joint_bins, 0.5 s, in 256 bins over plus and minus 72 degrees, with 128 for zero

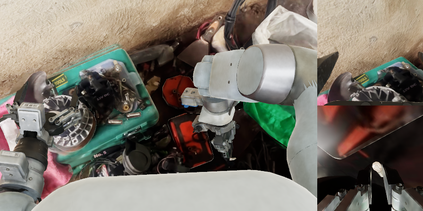R joints 4 91 -136 44 90 -39 -46, 313 -200 17, -49 -21 -84, 81 -46 -36, 16. L joints 102 -74 -32 -127 -14 12 0, 416 210 372, 95 -15 -28, -15 -99 2, 101. Camera 73 9 1207, 32 -2 -95, -5 -100 0

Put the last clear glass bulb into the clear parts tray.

139 129 129 135 127 125 123 23 128 128 128 128 128 128 128 255
